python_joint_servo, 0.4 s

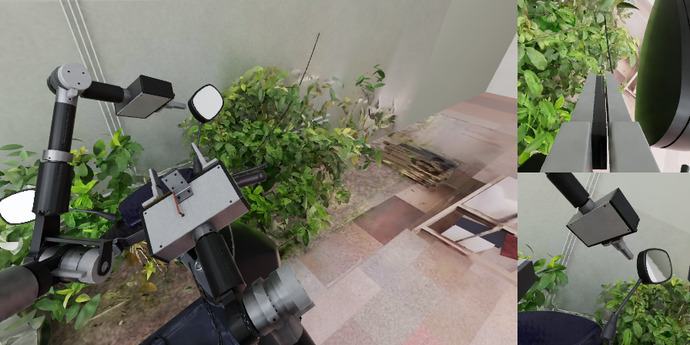R joints 123 -115 -133 -103 -29 48 0, 524 156 1266, 86 47 19, 37 -84 39, 82. L joints -146 -95 94 -83 -32 80 -13, 868 235 1245, 68 -60 -42, -36 -77 53, 0. Torso joints 553. Base. Camera 140 1 1518, 81 0 -58, 0 -100 0
right.servo_j([2.152, -2.010, -2.328, -1.794, -0.505, 0.837, 0.001])
right.gripper.move(0.082)
left.servo_j([-2.557, -1.658, 1.640, -1.443, -0.565, 1.398, -0.235])
left.gripper.move(0.000)
torso.move(0.553)
base.move(0.000, 0.000, 0.000)

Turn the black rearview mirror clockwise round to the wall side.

left.servo_j([-2.557, -1.676, 1.655, -1.414, -0.546, 1.362, -0.243])
